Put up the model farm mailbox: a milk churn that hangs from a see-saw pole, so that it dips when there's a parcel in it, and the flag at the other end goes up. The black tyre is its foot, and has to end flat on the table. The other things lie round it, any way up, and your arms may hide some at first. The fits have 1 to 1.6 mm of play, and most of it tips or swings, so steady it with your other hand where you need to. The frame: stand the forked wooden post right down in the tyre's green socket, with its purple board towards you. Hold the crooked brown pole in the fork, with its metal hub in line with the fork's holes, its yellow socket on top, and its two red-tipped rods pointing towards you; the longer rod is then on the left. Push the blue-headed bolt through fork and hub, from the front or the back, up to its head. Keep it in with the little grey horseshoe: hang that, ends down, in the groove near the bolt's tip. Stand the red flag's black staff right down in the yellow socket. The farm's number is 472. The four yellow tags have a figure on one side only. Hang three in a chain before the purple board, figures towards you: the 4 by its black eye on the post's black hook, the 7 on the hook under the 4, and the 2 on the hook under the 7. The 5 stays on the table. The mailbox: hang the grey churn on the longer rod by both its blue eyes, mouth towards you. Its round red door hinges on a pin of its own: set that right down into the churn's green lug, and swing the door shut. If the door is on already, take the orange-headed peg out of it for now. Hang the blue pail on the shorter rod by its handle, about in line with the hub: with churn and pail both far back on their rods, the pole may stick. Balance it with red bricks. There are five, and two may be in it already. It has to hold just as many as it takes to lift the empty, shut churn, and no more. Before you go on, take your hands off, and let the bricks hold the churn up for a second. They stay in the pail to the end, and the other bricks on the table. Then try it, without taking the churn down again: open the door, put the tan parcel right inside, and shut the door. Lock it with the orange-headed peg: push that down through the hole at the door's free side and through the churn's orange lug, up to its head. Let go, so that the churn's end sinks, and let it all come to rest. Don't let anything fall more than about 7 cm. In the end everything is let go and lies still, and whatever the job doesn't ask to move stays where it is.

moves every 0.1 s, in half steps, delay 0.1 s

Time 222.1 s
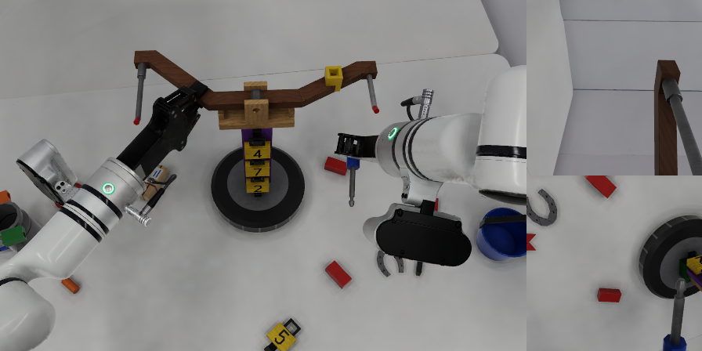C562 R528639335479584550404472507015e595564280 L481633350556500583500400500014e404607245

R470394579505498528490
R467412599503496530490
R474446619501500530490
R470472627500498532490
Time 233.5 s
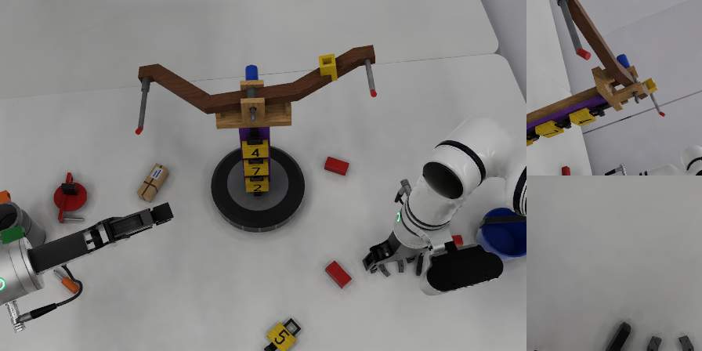C562 R552700313500600500404500473053e584590281 L473633307589512544526408472022e382584240

R500500500500502500485
R498500500500500500493
R500500500500500500493
R500500500500500500493
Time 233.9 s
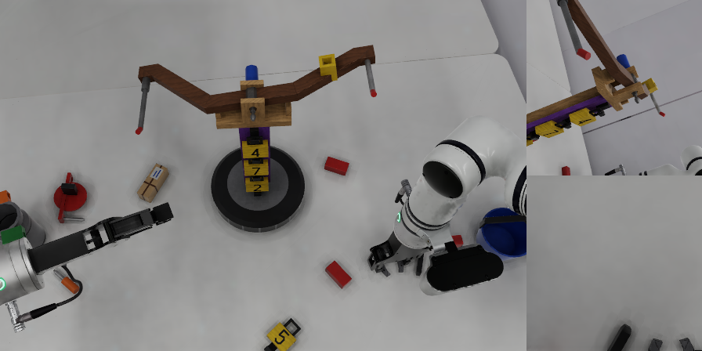C562 R552700313500600499404499474041e584589281 L473633307589512544526408472022e382584240

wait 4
R500476500
R500452500
R497442482502520502490
R492446460504538504490
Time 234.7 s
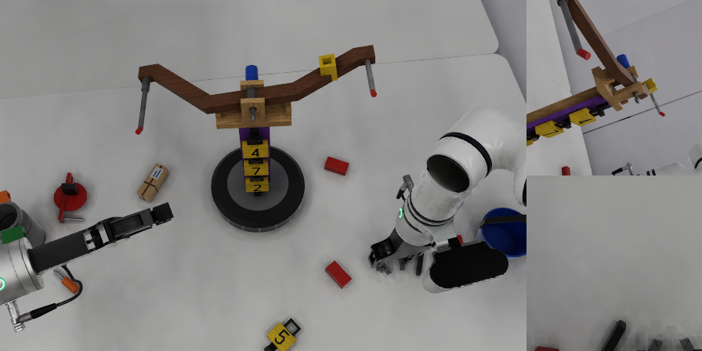C562 R551694312499600499403499477041e587587280 L473633307589512544526408472022e382584240

R489472431505552514504
R488494417509566522500
R490506411501572514490
R486506417492574504490
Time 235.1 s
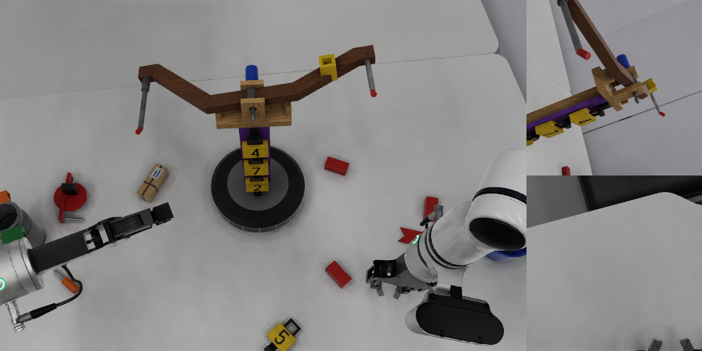C562 R548689299490599506403489521041e597586272 L473633307589512544526408472022e382584240

R473504437488570491504
R467506444485564483500
R466520468491544488490
R473538483496528496490
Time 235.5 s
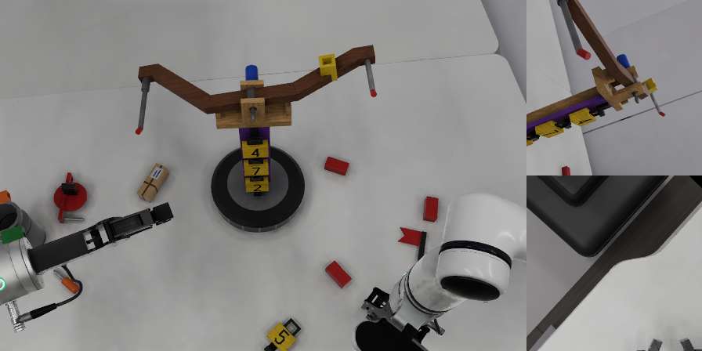C562 R544691286498600501426498567041e594594269 L473633307589512544526408472022e382584240

R492528490498514498504
R496510492
R498502500500500500490
hold
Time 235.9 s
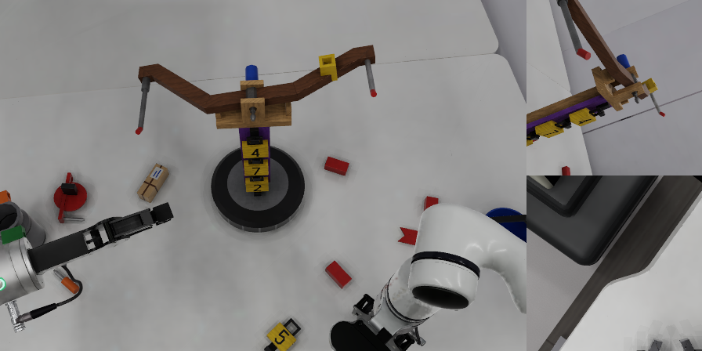C562 R542695285500600500432500573041e590599269 L473633307589512544526408472022e382584240

R500500500500500500504
hold
R500510500500500498490
R500520498502502496490
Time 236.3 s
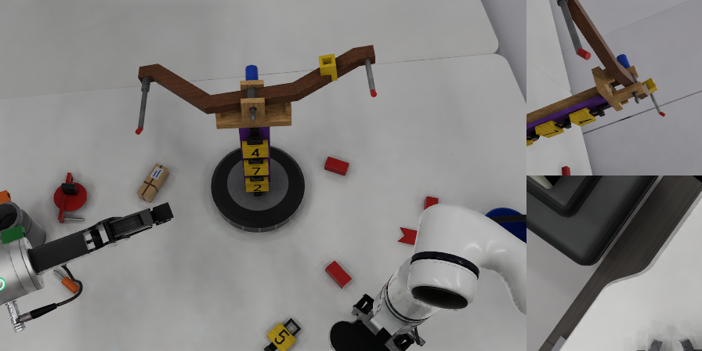C562 R542695285501600500432500573041e589600269 L473633307589512544526408472022e382584240

R496524498502500494504
R494522498502500494500
R496512500502500498490
R498504500
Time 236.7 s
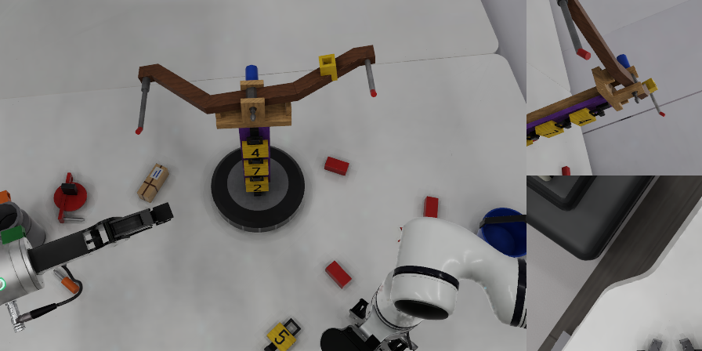C562 R541699284504600502432501574041e587602269 L473633307589512544526408472022e382584240

R500502500500500500504
hold
R502500500500500500490
hold
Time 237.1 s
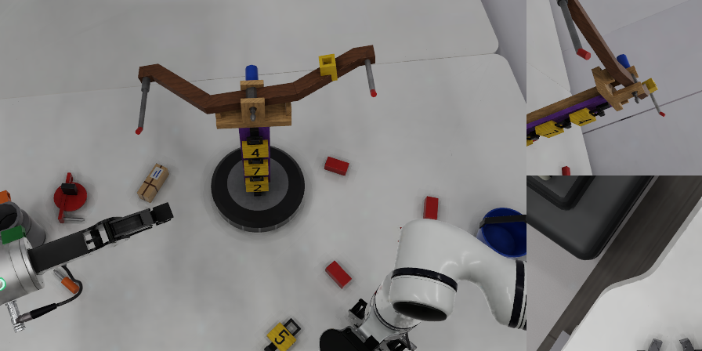C562 R541700284504600502432501574041e587602269 L473633307589512544526408472022e382584240

R500500500500500500504
R500500500500500500514
R500500500500500500509
R500500500500500500505
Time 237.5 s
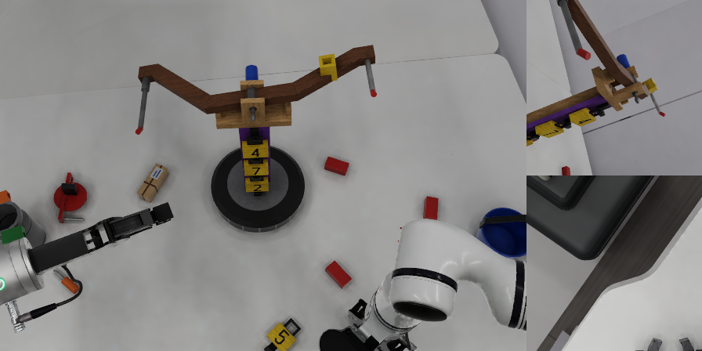C562 R541700284504600502432501574051e587602269 L473633307589512544526408472022e382584240

hold
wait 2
R500478500
R498456498
R502448506494500504500
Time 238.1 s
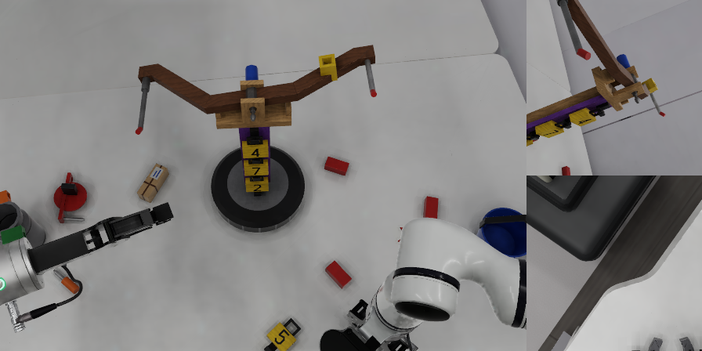C562 R541696284504600502433501574050e588600269 L473633307589512544526408472022e382584240

R506452510490498509500
R517472525479500517500
R523490527469502525500
R530490536467508526508
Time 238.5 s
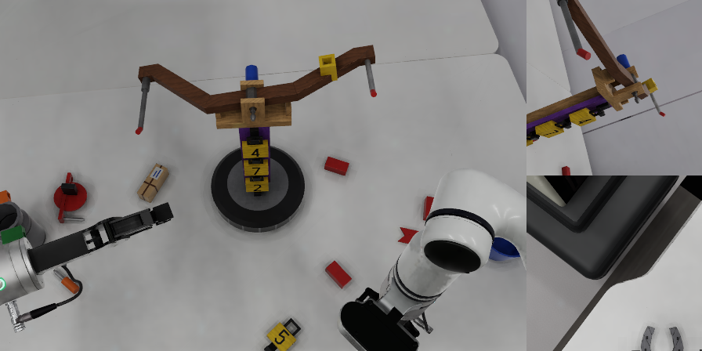C562 R543690287491599486430504571050e592594272 L473633307589512544526408472022e382584240

R528484531467508526508
R531474530474508531506
R535466528482508533500
R523486511487508523500
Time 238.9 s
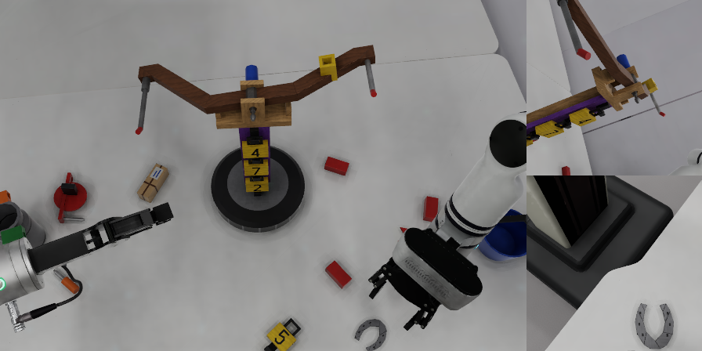C562 R549685293469590469430501572058e592591274 L473633307589512544526408472022e382584240

R508506498489506513500
R490508494496502508500
R492502498
R496500500
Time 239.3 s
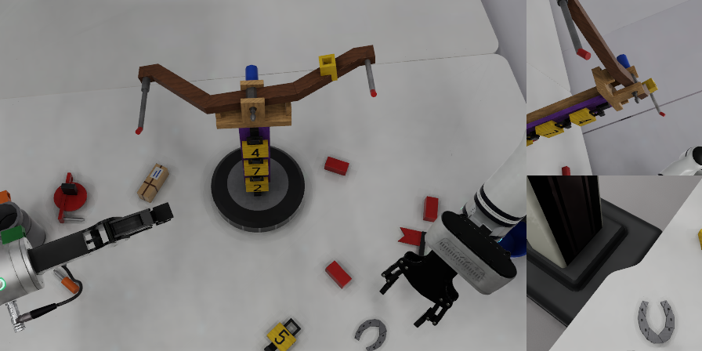C562 R550686293464587466432500573058e591592274 L473633307589512544526408472022e382584240

hold
hold
R479518483502500498500
R460536466504500496500
R454548456504498498500
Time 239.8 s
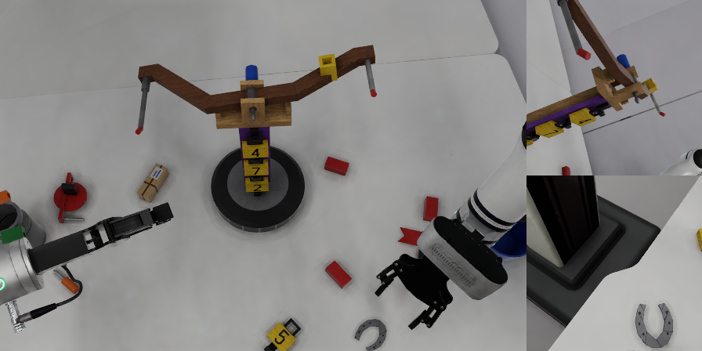C562 R548688291464588468433500574058e591593272 L473633307589512544526408472022e382584240

R462552460
R471544471
R479536481
R490520492
